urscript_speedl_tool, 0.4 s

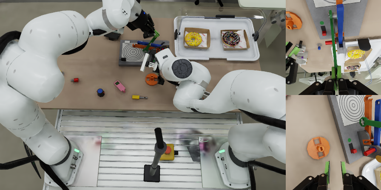R 84 961 570, -14 86 49, 28 -44 85, 27. L 59 860 711, 59 81 1, 3 -4 100, 6. Camera 1051, 0 91 42, 100 0 0

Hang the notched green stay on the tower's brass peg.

speedl(in_tool([0.000, 0.000, 0.000, 0.00, 0.00, 0.00]), a=5) # right
rq_move(176) # right
speedl(in_tool([-0.036, 0.000, 0.081, 0.03, 0.65, 0.02]), a=5) # left
rq_move(254) # left
